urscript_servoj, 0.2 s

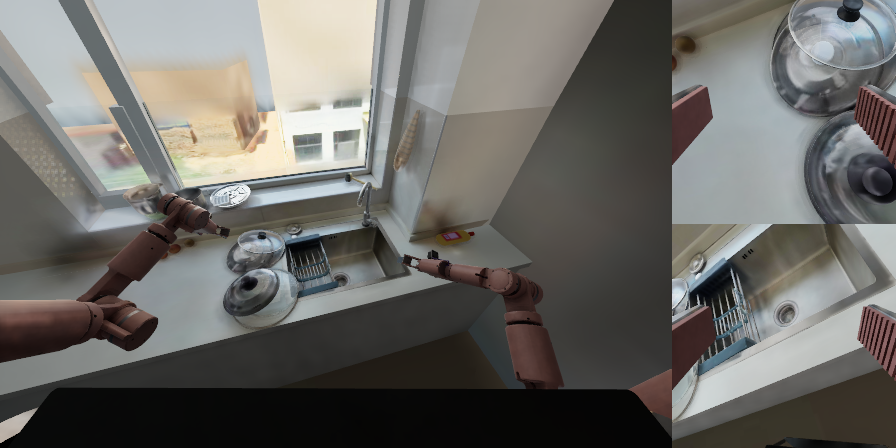R joints -92 101 114 -109 29 65 0, 570 -250 260, 68 32 -66, -4 -88 -47, 81. L joints -120 -85 98 -78 5 78 -20, 693 479 285, 53 17 -83, 1 -98 -19, 81. Torso joints 379. Base. Camera 55 2 898, 75 1 -66, 0 -100 0
servoj([-1.6109, 1.7640, 1.9828, -1.9086, 0.5030, 1.1358, -0.0006]) # right
rq_move(0) # right
servoj([-2.0992, -1.4905, 1.7110, -1.3566, 0.0801, 1.3590, -0.3491]) # left
rq_move(0) # left
set_torso([0.379])
set_base([0.000, 0.000, 0.0000])

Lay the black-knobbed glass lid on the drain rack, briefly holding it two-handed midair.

set_base([0.010, 0.000, -0.0079])
